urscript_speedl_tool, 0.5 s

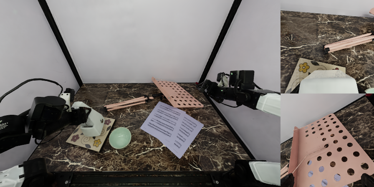R 369 376 468, -19 53 83, 85 51 -13, 95. L -278 377 323, 13 52 84, 99 -13 -7, 60. Camera 580, -1 65 76, 100 1 0

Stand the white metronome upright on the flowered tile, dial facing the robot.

speedl(in_tool([0.000, 0.000, 0.000, 0.00, 0.00, 0.00]), a=5) # right
rq_move(0) # right
speedl(in_tool([-0.022, -0.006, 0.005, 0.04, -0.06, 0.04]), a=5) # left
rq_move(112) # left
